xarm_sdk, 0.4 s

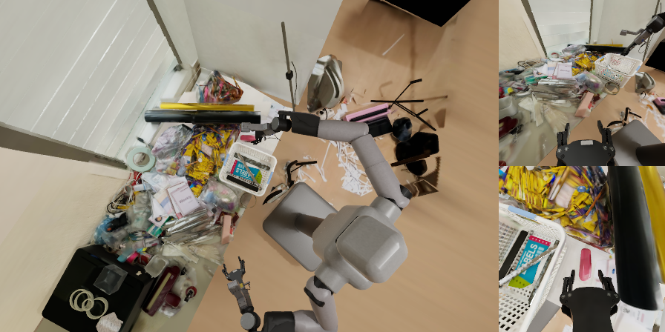R 619 -117 77, 36 31 -88, 65 -76 0, 57. L 259 426 154, 74 -32 -59, -40 -92 -1, 70. Camera 395 158 1406, 10 -10 -99, -74 -68 0
right.set_servo_cartesian([618.8, -117.1, 77.1, 180.0, -27.9, 40.7])
right.set_gripper_position(686)
left.set_servo_cartesian([258.7, 426.0, 153.6, -179.4, -54.0, -24.0])
left.set_gripper_position(850)

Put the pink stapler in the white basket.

right.set_servo_cartesian([620.4, -113.6, 70.1, 180.1, -27.9, 37.6])
right.set_gripper_position(691)
